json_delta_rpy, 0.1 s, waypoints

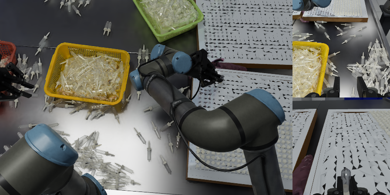R 652 -262 77, -3 -88 -48, -100 4 0, 12. L 420 422 319, 0 -72 -69, -100 0 1, 29. Camera -24 -5 1273, 43 3 -90, 8 -100 0

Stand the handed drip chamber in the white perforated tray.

{"right": {"position": {"x": -0.9, "y": -0.1, "z": -7.4}, "rotation": {"roll": -0.2, "pitch": 0.2, "yaw": 0.0}, "grip": 0.30}, "left": {"position": {"x": 0.2, "y": 0.0, "z": -0.1}, "rotation": {"roll": 0.6, "pitch": 0.0, "yaw": -0.1}, "grip": 0.34}}
